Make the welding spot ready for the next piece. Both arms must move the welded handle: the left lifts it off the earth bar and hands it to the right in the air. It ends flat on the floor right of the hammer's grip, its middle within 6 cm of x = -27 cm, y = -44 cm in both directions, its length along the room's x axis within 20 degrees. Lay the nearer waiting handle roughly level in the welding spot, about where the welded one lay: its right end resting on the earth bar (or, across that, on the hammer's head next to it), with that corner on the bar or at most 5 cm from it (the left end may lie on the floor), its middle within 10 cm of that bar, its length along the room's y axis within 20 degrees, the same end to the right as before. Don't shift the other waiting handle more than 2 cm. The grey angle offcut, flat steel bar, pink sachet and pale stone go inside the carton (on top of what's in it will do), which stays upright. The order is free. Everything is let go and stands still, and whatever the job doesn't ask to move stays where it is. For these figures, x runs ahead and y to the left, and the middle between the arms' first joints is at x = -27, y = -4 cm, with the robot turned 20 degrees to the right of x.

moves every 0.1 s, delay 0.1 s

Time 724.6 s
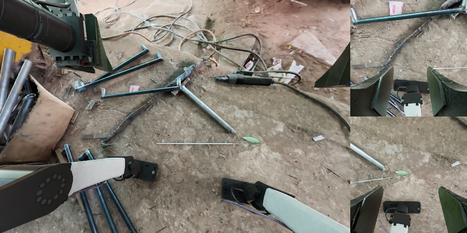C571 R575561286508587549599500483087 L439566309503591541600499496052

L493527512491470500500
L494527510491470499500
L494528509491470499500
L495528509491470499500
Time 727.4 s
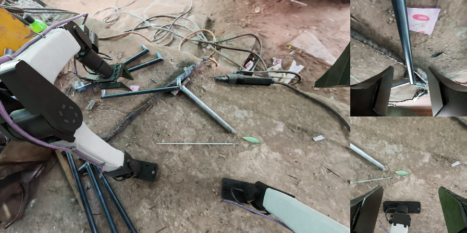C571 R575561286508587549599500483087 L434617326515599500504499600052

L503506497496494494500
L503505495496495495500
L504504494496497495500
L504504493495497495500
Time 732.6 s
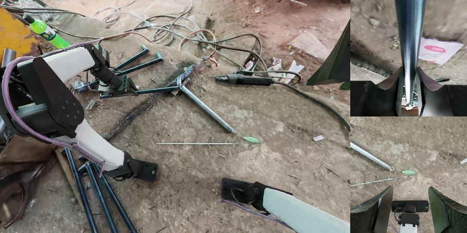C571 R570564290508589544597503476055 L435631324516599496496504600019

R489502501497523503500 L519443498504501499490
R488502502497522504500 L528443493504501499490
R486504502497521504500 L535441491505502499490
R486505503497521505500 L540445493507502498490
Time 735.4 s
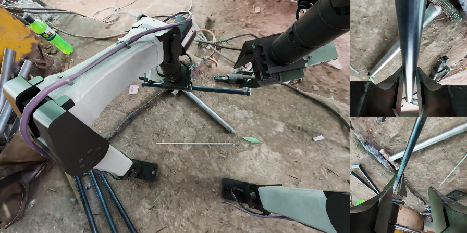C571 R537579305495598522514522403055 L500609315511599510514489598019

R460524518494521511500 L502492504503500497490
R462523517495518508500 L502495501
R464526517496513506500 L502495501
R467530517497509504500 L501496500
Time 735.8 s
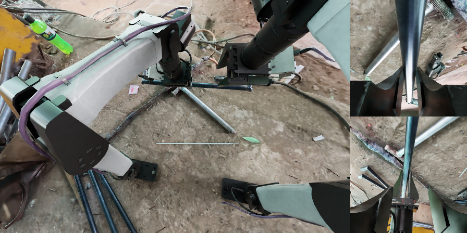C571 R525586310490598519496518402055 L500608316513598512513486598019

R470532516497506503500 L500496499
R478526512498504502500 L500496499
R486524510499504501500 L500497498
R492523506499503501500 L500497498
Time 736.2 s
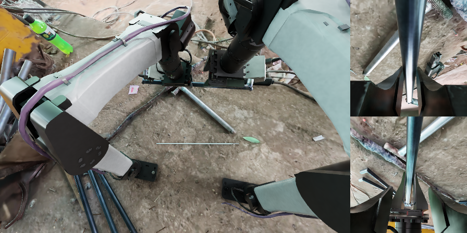C571 R517594314489598518491517402055 L500608317513598513513486598019

R494524505 L500497498
R494523504 L500498498
R494520503 L500500498
R494518502 L500502498
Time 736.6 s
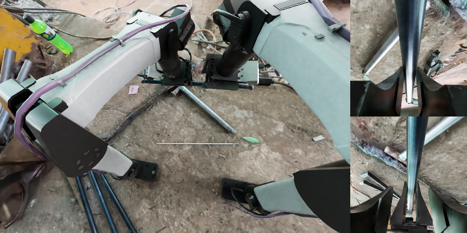C571 R516600316489598519489517402055 L500606317514598514512484598019

R494516501 L500502498
R495516501 L500502498
R495517500 L500502498
R495517499497501500500 L500502498
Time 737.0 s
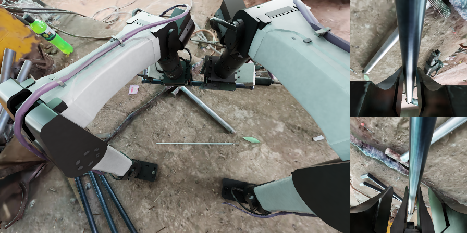C571 R515602317488597520489518402055 L501606317514598514512484598019

R496514498497501500500 L500502498
R496511497497501500500
R497509497497500500500
R498509496497500500500
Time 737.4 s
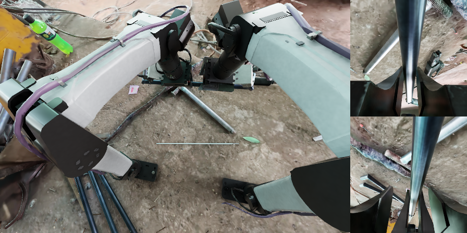C571 R515604318488597520489519402055 L500607316514598513513485598019

R498509495496500500500
R498509495496500499500
R498507496497500499500
R498504496
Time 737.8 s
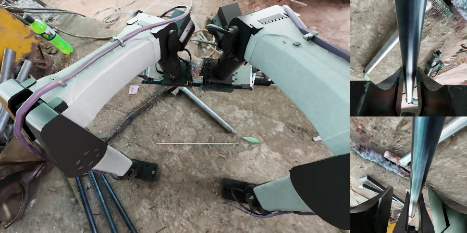C571 R514606317488597519489518402055 L500607316514598513513485598019

R500502497
R501501498
hold
hold
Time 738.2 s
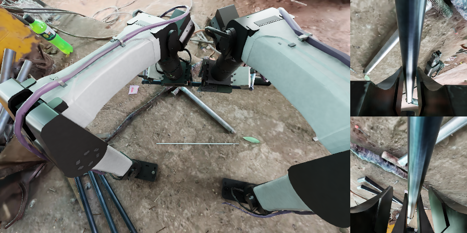C571 R514606317488598518489517402055 L500607316514598513513485598019

hold
R501499500499500500460
R501500499499500500460
R501500499499500500461
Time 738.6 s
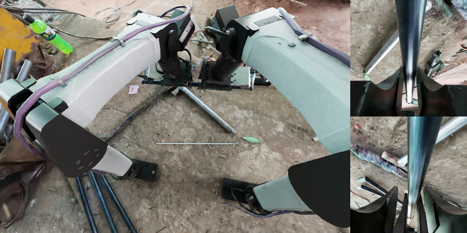C571 R514606317488598517489516402029 L501607317514598514512485598019

R500499502501501500482 L499501498
R500498503501500500483 L499501499
R500498503501500500483 L499501499
R500499503 L499501498
R500499503
R500499503 L499501498
R500498503
R500498503
R500498502
R500498502
R499498502
R500498502
R500498502
R500498501
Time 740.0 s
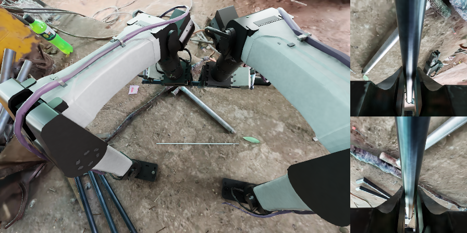C571 R514607316488598516489515402019 L501607317514598514512484598019

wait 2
L499500500499500501530
L499500500499500501530
L499500500499500501526
R499495500 L499502500
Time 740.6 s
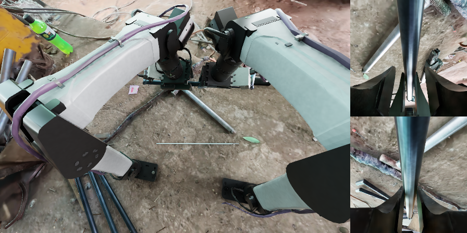C571 R514608316490598516489515402019 L501606317515598514512484598047

R498494500 L499504501
R498494500 L498503501
R499494500 L498504502
R508494499 L496490501499500502500
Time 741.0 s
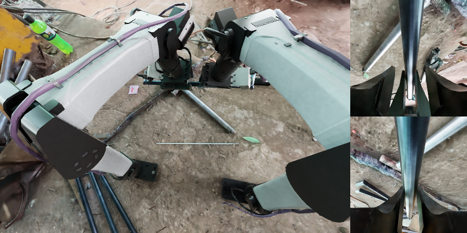C571 R514608317490598516489515402019 L501605317516598514512484598048

R517495498 L495476500499501503500
R524495496 L493465499499503504500
R536495492501501502490 L492477505498507508500
R541495486500502502490 L490496510496510512500
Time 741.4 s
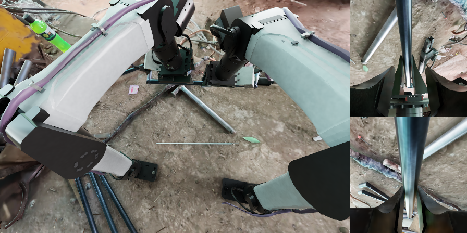C571 R519608317491598516488515402019 L502593318518597518514480597048

R538494485 L489512515495512515500
R536494483500504503490 L487520518496512516500
R534496479499506503490 L487519521500513516500
R536498476498509504490 L487517523502514515500
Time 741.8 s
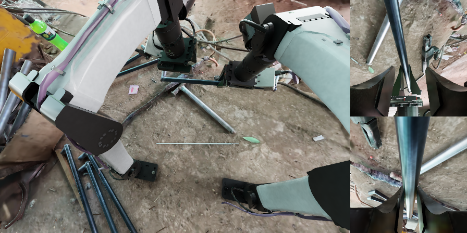C571 R534607315493598516482515403019 L502591323512598515527482595048

R537498475498512504490 L488519525504514516500
R537498475498514504490 L488522527504514516500
R533499475498514504490 L488523526504513516500
R532499475498515504490 L488525527504513516500
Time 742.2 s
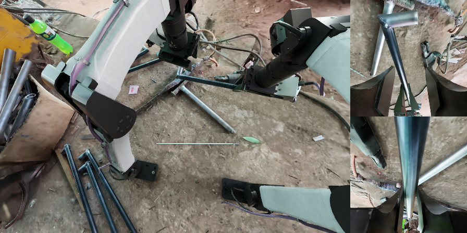C571 R548607309494599515468513406019 L502593330506598519542480588048

R532500474498516505490 L487526528505514517500
R530501475497516505490 L487527528505513516500
R529502472497517505490 L488529529505513517500
R528503469497517506490 L489530531506513517500
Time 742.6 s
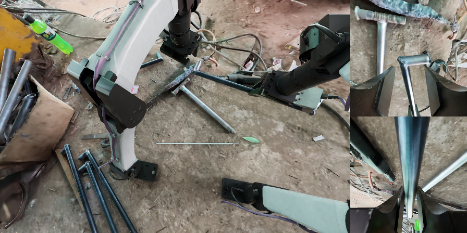C571 R561607304496599516453512412019 L501597336498597524556481580048

R524504467497516506490 L490529532507512516500
R523504465497517506490 L490531532507513515500
R521504462497517507490 L492531535509513514500
R518505461497516507490 L494531537510513513500
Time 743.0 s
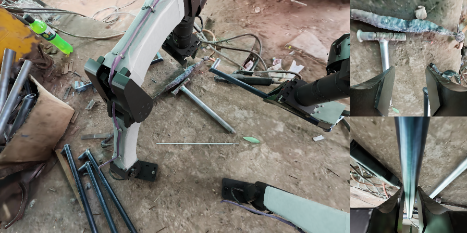C571 R572607296498599515438510422019 L499603341490596527569487571048

R517506459497516507490 L494534537509513513500
R513508457498516507490 L494538534506512514500
R511509455498516508490 L493541533504512515500
R509509453498516507490 L493540533504511514500
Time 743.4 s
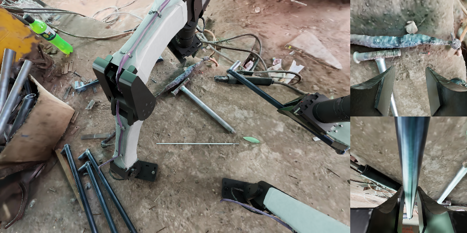C571 R582609285498599514425508435019 L499608347487593535579489560048

R507509454499515507490 L494533534506511513500
R504510453499513507490 L493528535508511512500
R497508466499508507490 L494520530508508509500
R495509466500507507490 L494516524507504506500
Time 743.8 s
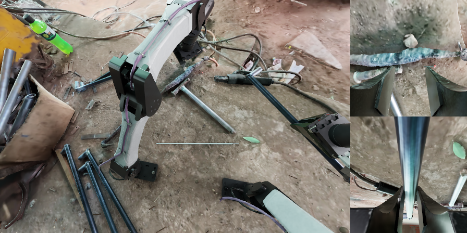C571 R589610271500599514413507451019 L499616353483591537587496549048

R495510464500508508490 L494514519505501505500
R497512455501510508490 L493515516504499505500
R494510466500507507490 L492516513503498505500
R491511468501506507490 L492516513503498504500
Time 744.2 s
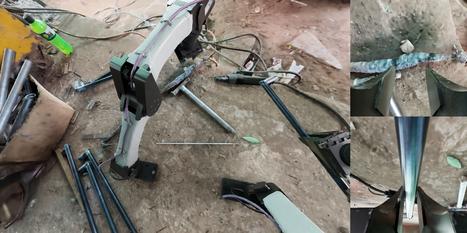C571 R594612260500599515407506463019 L499616355483590541589496546048

R491513467501506508490 L494515511502498503500
R494515458502509508490 L495513507
R492512469501506507490 L498509503
R488519477502503507490 L500504500
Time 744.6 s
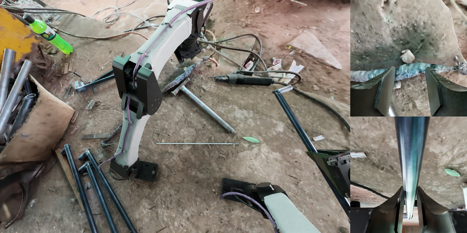C571 R597614248501599515403504475019 L497620358480588543588498547048

R487527481503502507490
R490534477503505506490
R493527483503504504490 L501499498
R494526494504500503490 L501499498
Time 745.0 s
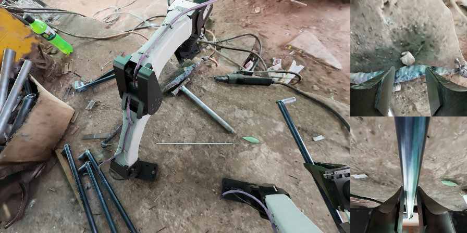C571 R597620239498599514402501482019 L497620358479588543588498547048

R493526501504498503490 L501499498
R491529502504498504490 L500499498
R490527503503499504490 L501499498
R491522503504499504490
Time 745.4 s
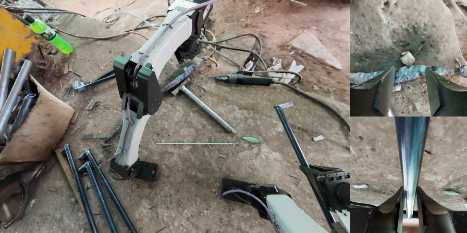C571 R598626238499599514402502482019 L497620358479588543588498547048

R491519503504500504490
R489518503503500504490
R488518503503500505490
R487518503503500506490
